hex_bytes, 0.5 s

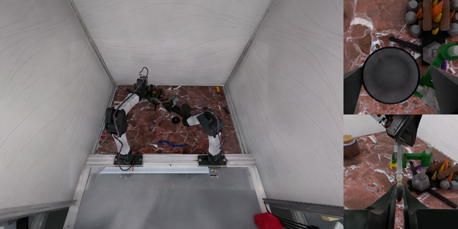R -49 800 572, -83 -11 54, 55 -7 83, 8. L -212 806 685, -2 62 78, 100 6 -2, 88. Camera 964, 1 86 51, 100 -1 0

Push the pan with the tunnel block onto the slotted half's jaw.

7FD7F7809800800800FFF79A7F169D7FC7B080A02E
